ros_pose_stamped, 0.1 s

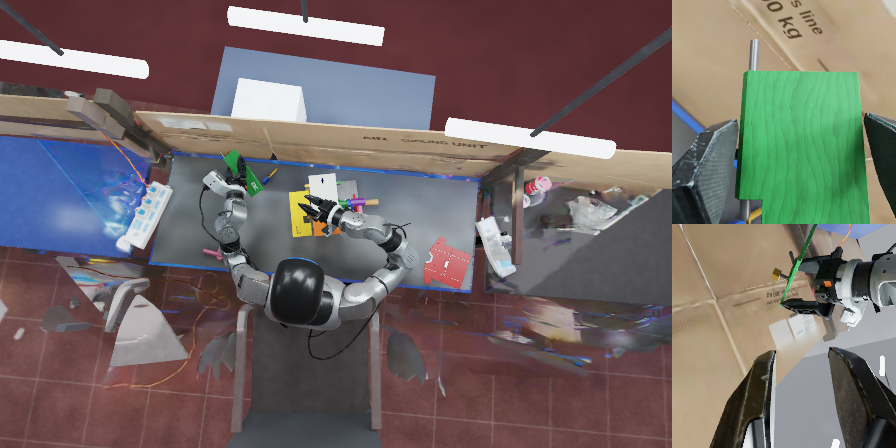R 262 49 244, 32 90 -30, -82 42 39, 25. L 352 283 195, 92 27 -30, 40 -66 63, 63. Camera 55 -72 1270, 15 2 -99, 15 -99 0
right_pose: {position: {x: 0.2617, y: 0.0489, z: 0.2435}, orientation: {x: -0.320, y: 0.740, z: 0.435, w: 0.402}}
right_gripper: {position: 0.0247}
left_pose: {position: {x: 0.3525, y: 0.2825, z: 0.1952}, orientation: {x: 0.706, y: 0.389, z: 0.578, w: 0.129}}
left_gripper: {position: 0.0628}

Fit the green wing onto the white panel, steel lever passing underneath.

right_pose: {position: {x: 0.2797, y: 0.0673, z: 0.2411}, orientation: {x: -0.278, y: 0.735, z: 0.459, w: 0.415}}
right_gripper: {position: 0.0238}
left_pose: {position: {x: 0.3578, y: 0.2493, z: 0.2146}, orientation: {x: 0.674, y: 0.406, z: 0.591, w: 0.175}}
left_gripper: {position: 0.0225}
